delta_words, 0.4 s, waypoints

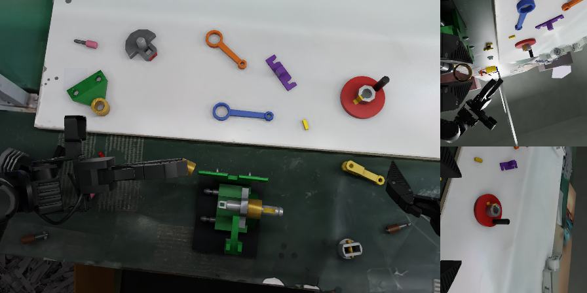R 358 777 133, -16 60 78, 98 0 20, 108. L -71 775 109, 99 4 10, 6 -97 -25, 26. Camera 893, 0 98 19, 100 0 0

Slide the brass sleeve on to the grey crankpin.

L right 15 down 31 near 48 tipnear 23 ccw 15 tipright 3 close 26
